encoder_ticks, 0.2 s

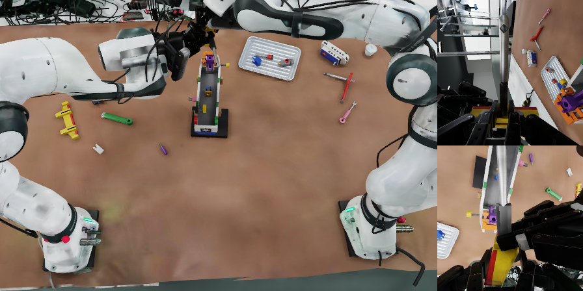R joints 1 31 57 -80 -26 119 -131, 539 14 407, 19 31 -93, -17 94 28, 48. L joints -26 3 -19 -119 -129 159 -130, 505 14 401, 45 -84 -29, -10 27 -96, 20. Camera -271 20 1221, 43 -2 -90, -4 -100 0
2055,2402,2695,1140,1755,3407,561,48,1750,2082,1830,698,584,3857,563,20

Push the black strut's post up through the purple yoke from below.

2052,2401,2697,1138,1756,3407,560,8,1751,2081,1831,697,586,3856,562,30
